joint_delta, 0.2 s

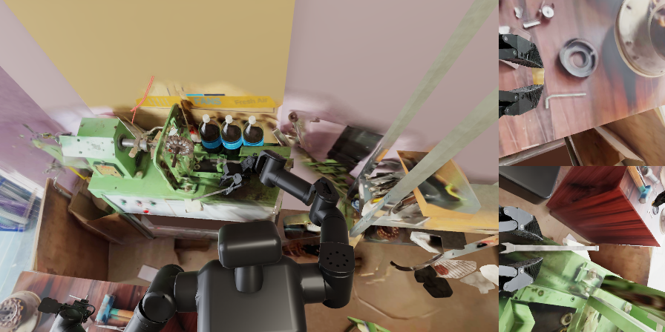R joints -62 -15 75 -64 -16 12 56, 490 107 175, -10 67 -74, 96 26 11, 29. L joints 46 35 50 -76 83 42 22, 28 744 25, 14 39 -91, 94 -34 0, 25. Camera -102 -10 1449, 48 -1 -87, -7 -100 -2

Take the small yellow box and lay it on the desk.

R508521505539507480495499 L481507479527489492488517
